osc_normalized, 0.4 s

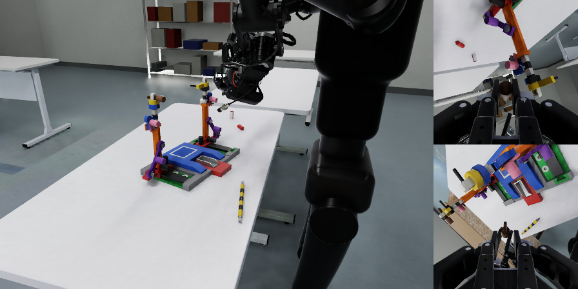R 364 -55 267, 11 72 -69, -68 -45 -58, 25. L 352 12 232, 55 -63 -55, 83 47 29, 17. Camera 28 912 470, 34 -85 -40, -93 -37 0

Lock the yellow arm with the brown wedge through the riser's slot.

[0.006, 0.003, -0.009, -0.030, -0.027, 0.020, 0.44, 0.000, 0.000, 0.000, 0.000, 0.000, 0.000, 1.00]
